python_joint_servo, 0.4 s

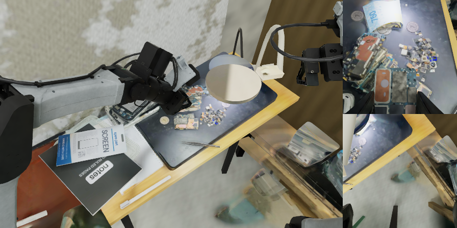R joints -13 76 98 -84 -5 -11, 273 -359 304, 48 -2 -88, -2 -100 1, 98. L joints -42 118 90 -18 11 14, 392 -86 119, 39 -61 -69, -86 -50 -4, 41. Camera -92 -32 658, 62 -2 -78, -4 -100 0
right.servo_j([-0.226, 1.334, 1.714, -1.460, -0.090, -0.189])
right.gripper.move(0.098)
left.servo_j([-0.733, 2.054, 1.573, -0.306, 0.198, 0.248])
left.gripper.move(0.041)

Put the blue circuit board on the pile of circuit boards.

left.servo_j([-0.656, 2.340, 2.018, -0.552, 0.372, 0.425])
left.gripper.move(0.000)
